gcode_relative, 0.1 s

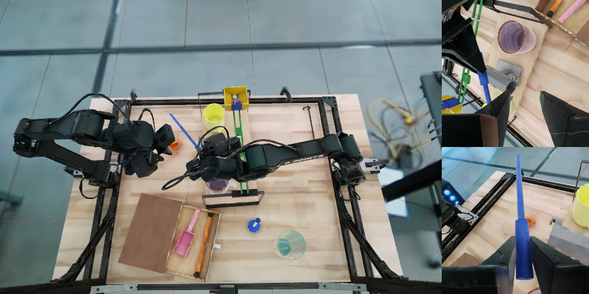R 16 73 270, 55 61 -57, 57 -77 -27, 13. L -7 181 306, 10 -54 -83, -34 77 -54, 30. Camera -304 5 1036, 40 1 -92, -1 -100 -2

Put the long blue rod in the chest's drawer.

T1 G91 G1 X-14.1 Y8.0 Z-6.1 A2.7 B-0.1 C-1.9 S0.0
T2 G91 G1 X0.0 Y0.0 Z0.0 A0.0 B0.0 C0.0 S30.5
